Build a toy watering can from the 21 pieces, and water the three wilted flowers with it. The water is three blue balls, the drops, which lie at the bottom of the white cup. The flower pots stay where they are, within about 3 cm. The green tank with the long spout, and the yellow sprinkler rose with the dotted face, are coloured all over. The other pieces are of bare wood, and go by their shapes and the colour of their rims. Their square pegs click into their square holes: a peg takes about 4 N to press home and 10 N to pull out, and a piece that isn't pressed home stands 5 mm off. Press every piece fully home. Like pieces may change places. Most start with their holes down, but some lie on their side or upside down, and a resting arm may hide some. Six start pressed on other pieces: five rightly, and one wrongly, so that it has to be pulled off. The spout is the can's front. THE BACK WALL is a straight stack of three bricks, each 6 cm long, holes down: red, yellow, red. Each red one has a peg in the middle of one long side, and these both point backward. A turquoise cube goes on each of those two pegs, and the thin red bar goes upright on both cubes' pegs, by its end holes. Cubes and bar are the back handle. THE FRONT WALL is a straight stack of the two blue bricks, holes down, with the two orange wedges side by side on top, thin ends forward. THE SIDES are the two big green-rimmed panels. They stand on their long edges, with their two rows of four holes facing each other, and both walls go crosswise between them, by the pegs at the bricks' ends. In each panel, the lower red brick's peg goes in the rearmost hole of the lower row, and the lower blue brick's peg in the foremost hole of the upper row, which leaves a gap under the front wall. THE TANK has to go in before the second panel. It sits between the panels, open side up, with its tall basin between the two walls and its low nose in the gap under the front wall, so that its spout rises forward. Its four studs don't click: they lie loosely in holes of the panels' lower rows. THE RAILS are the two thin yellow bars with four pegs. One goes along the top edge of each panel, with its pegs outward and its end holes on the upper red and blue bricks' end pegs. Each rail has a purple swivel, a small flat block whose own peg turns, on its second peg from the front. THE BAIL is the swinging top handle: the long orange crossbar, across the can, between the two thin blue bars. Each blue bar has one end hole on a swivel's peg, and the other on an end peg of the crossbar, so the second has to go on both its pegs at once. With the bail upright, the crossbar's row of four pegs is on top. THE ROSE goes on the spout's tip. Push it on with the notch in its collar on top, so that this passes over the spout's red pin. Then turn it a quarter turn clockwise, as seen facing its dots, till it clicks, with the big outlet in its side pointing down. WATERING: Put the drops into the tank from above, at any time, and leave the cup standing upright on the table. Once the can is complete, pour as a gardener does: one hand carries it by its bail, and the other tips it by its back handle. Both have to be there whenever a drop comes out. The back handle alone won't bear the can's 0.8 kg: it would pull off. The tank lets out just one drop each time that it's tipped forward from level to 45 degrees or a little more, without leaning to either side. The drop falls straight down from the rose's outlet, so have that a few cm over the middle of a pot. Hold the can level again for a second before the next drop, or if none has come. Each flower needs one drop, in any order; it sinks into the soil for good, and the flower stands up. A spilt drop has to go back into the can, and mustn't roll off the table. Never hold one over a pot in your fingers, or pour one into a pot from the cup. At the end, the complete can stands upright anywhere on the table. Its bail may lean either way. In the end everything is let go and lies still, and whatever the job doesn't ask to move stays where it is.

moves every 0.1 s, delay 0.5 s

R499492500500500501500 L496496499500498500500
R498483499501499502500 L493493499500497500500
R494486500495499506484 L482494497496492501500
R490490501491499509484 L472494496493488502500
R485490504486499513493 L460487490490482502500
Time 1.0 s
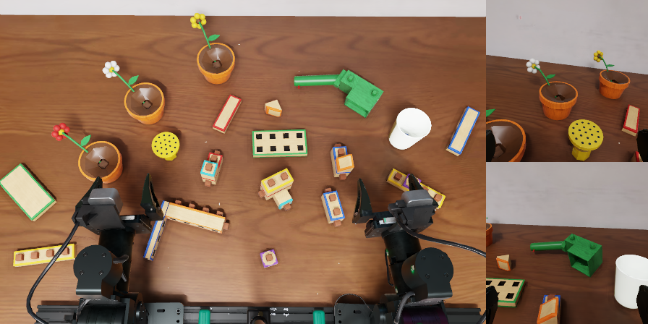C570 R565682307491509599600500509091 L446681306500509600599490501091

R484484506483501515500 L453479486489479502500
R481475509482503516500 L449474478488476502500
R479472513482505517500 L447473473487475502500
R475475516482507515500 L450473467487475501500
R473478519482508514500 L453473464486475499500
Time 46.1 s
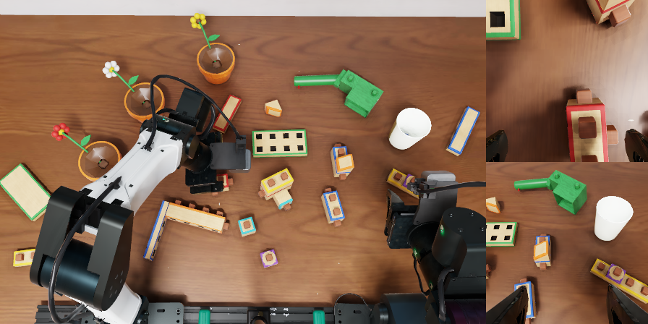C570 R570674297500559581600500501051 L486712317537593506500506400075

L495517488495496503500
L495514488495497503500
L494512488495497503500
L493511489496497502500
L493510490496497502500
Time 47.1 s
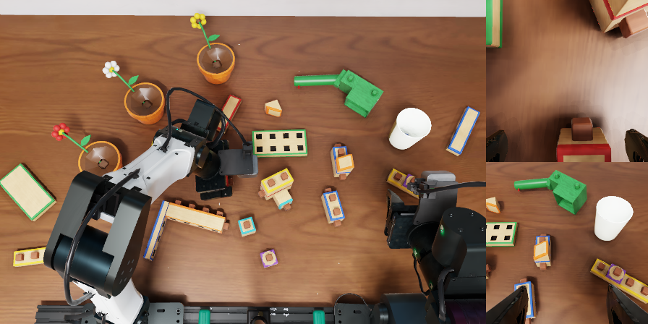C570 R570674297500559581600500501051 L490721316538592505504504400075

L493508489496497502500
L493508490496497502500
L493508490496497502500
L493507490496497502500
L493508490496497502500
L493508490496497502500
L493508490496497502500
L493507490496497502500
L493507490496497502500
L494506491497497502500
L494506492497498502500
L494505492497498502500
L494505493497498502500
L494505494498498502500
L495505494498498502500
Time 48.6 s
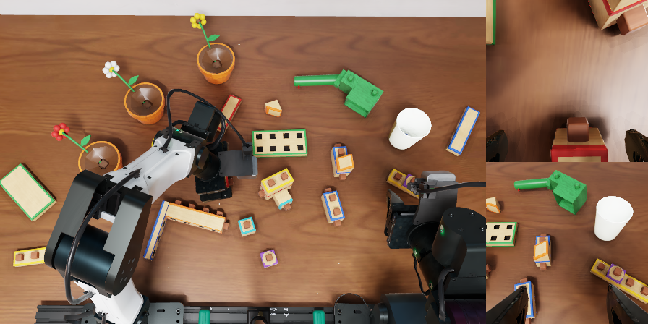C570 R570674297500559581600500501051 L490722316537593504505502400075

L494505493497498502500
L494505493497498502500
L494505493498498502500
L493506492497497503500
L491508489496496503500
L490508489496496503500
L490508489496496504500
L491505492497497503500
L492505493497497503500
L495503496499499502500
L498500499500500501500
L497501499
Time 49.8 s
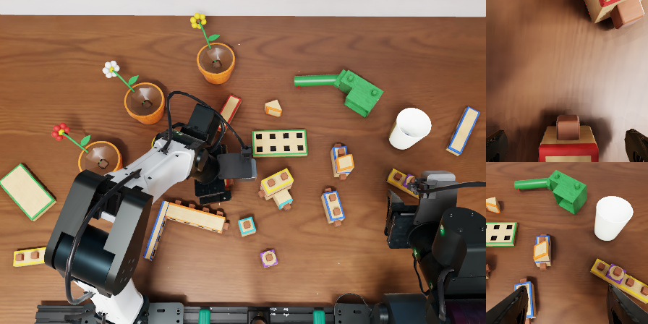C570 R570674297500559581600500501051 L489723314537593502506500400075

L497501499
L497501499
L497501499
L497501499
L497501499
L497501499
L497501499
L498501499
L498501498
L498501498
L498501498
L498501498
L498501498
L498501499
L498501499
L498500499
L499500498
L499500498
L499500498
L499500498
L499500498
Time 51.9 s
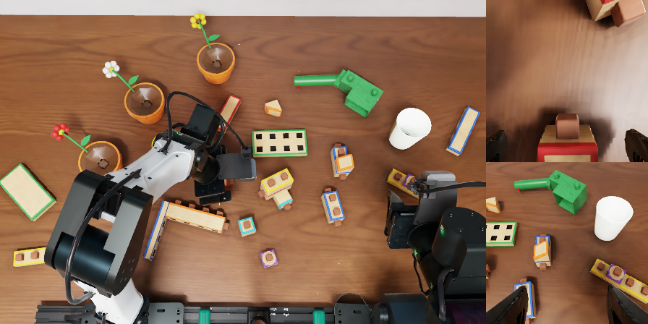C570 R570674297500559581600500501051 L489723314536593502506500400075

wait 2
L499499500500500500460
L500499501500500500460
L500499501500500500460
L501499501501500500464
L501499501501500500469
L500499501500500500469
L499499500500500500469
hold
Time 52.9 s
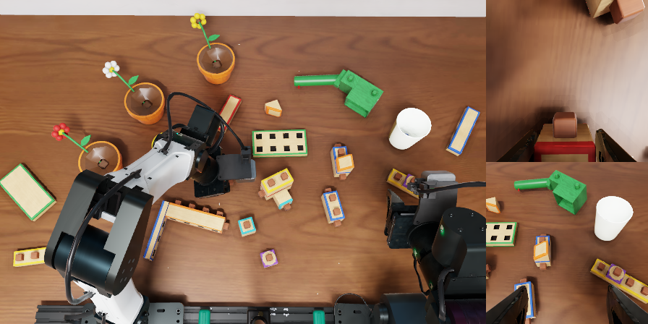C570 R570674297500559581600500501051 L489723313536593502506500400031

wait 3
L502492506502499499490
L504486511503499499490
L505479512504497499490
L507472514504495498490
L509468519505491498490
L510467522506488497490
L507483516503487499490
L503498509500487500490
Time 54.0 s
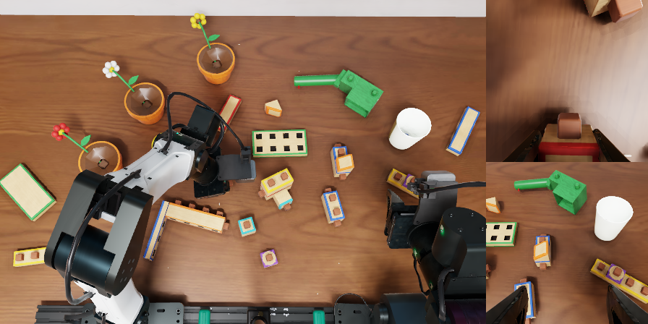C570 R570674297500559581600500501051 L488723313535594501507498400031

L503507507500490500490
L503511506500492500490
L501515502499495500490
L500516500498497500490
L500515500
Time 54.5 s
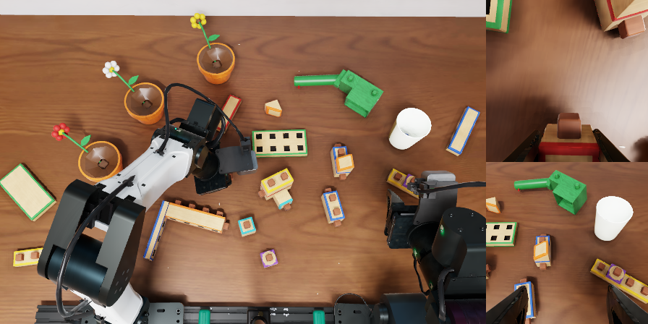C570 R570674297500559581600500501051 L489718315534594505517499401031

L500512501
L500510502
L500509502
L501508501
L501508501
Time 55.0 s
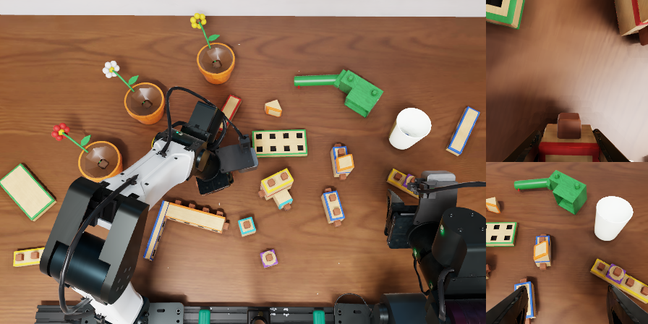C570 R570674297500559581600500501051 L489720316534594509524500403031

L501507501
L501507501
L501506501
L501506501
L501506501
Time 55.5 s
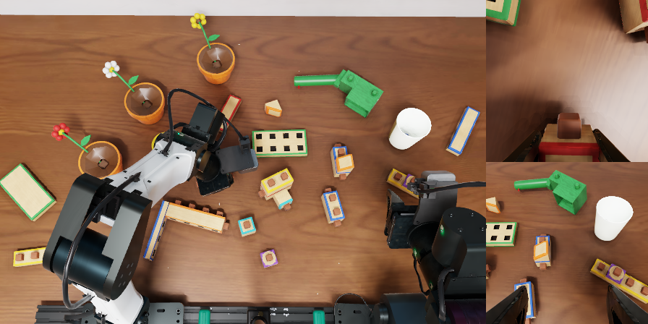C570 R570674297500559581600500501051 L489722316534594508524500403031

L501506501
L501506501
L501505500
L501502500
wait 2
L500500500501499500521
L500501500501499500521
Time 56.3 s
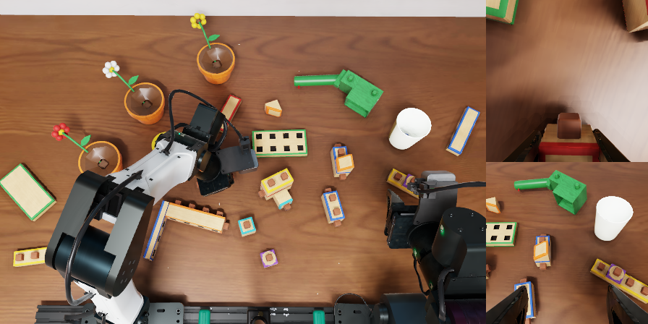C570 R570674297500559581600500501051 L489723316534594508524499403031

L500500500500500500517
hold
hold
hold
L501494503501500500500
L501490504502500499500
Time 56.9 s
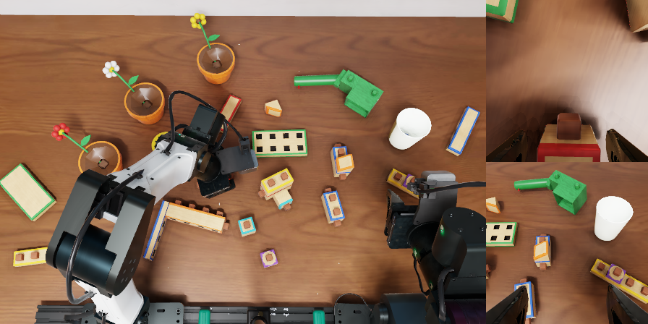C570 R570674297500559581600500501051 L489724316534594508525500403050

L502484508504501498500
L503478512505501498500
L502472511505501497500
L501466512506502497500
L497460510507502496500
L493457509508502496500
L489457506507502496500
L488459503506502496500
L488470499505502497500
L489480496504502498500
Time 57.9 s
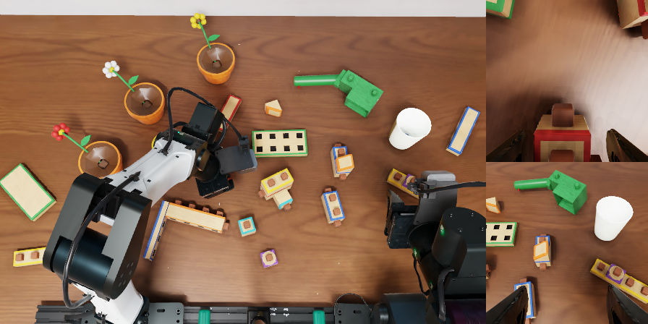C570 R570674297500559581600500501051 L488721315533594506525498403051

L493488497503502498500
L495494497
L497497497501502499536
L498498497501501499536
L498498497501501499517
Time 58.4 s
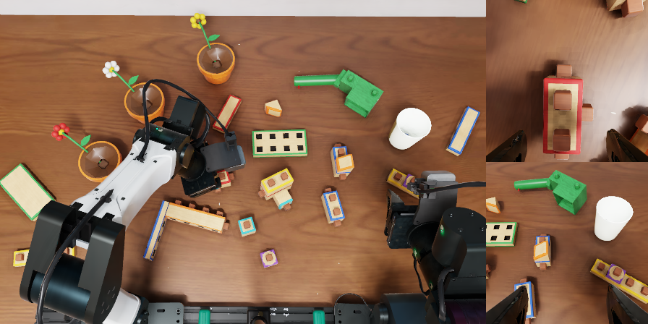C570 R570674297500559581600500501051 L482711314533594508526499403051

L498497497
L499496498
L499495499
L499495499
L499495499
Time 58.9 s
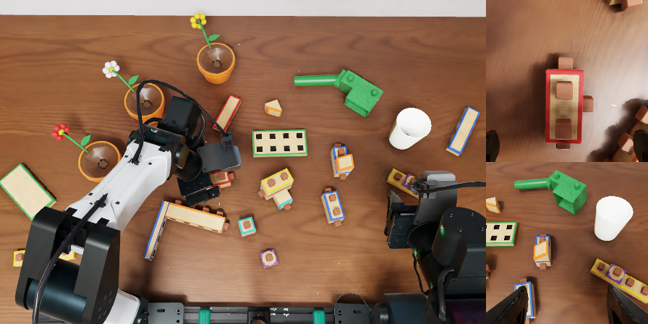C570 R570674297500559581600500501051 L481711313533594508525500403086

L499495499
L499495499
L499496499
L499496499
L500497499
L501498499
L501498499
L501498499
L501498499
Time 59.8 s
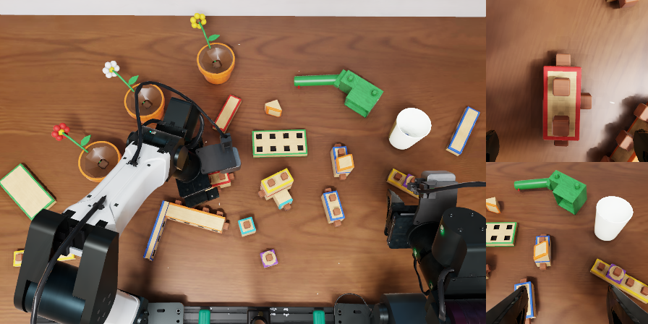C570 R570674297500559581600500501051 L480710313533594509525500403086

L501498499
hold
hold
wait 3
L500502500
L500504501
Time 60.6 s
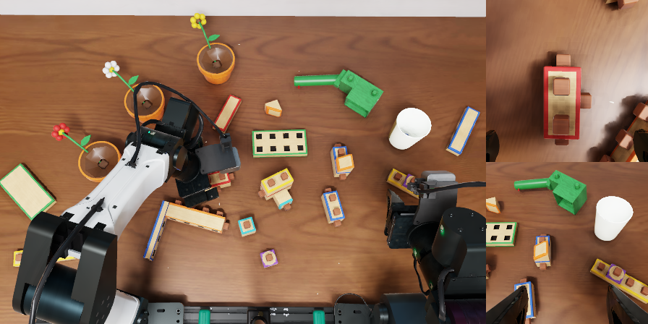C570 R570674297500559581600500501051 L480710312533594509525501403086

L501510501500501499500
L503514502500502499500
L505520502
L506525502
L507529499497502500500
L508528498497501501500
L507524499
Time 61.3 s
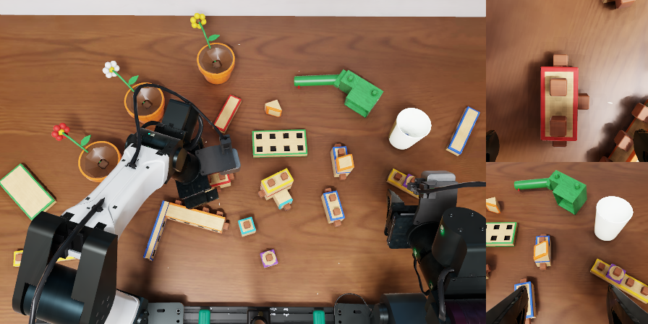C570 R570674297500559581600500501051 L481711312535593510524501403086

L508522498
L506519498
L505517498497500501500
L504514498497499501500
L504512499
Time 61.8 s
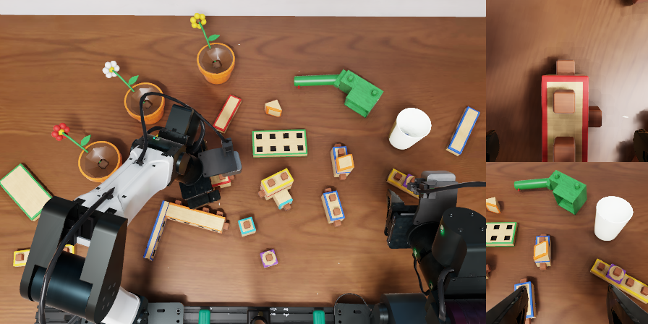C570 R570674297500559581600500501051 L482718314536593510523502403086

L504511498
L504510498
L503510498
L503510498
L503510498
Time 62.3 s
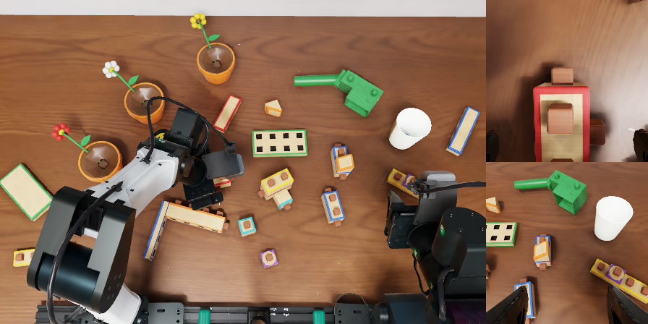C570 R570674297500559581600500501051 L483721314536593510522502402086

L503510499
L503510499
L502508498
L502505499
L502505499
L502505499
L502505499
L502505499
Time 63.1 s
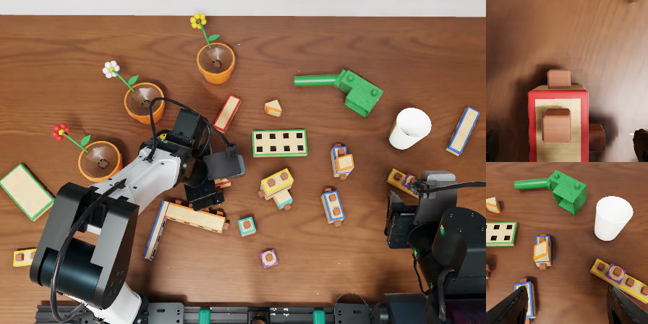C570 R570674297500559581600500501051 L483722314536593509522501402086

L501505499
L500503500
hold
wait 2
L500501501500500500460
L500501501500500500460
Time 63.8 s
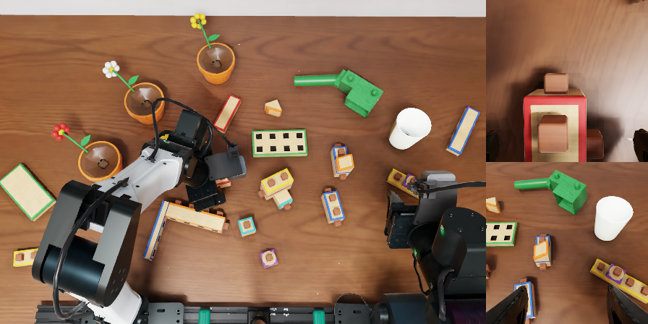C570 R570674297500559581600500501051 L484723313535593508523500403086

L500500501500500500460
L500500501501500500460
L500500501501500500460
L499500501500500500460
L499500500500500500460
hold
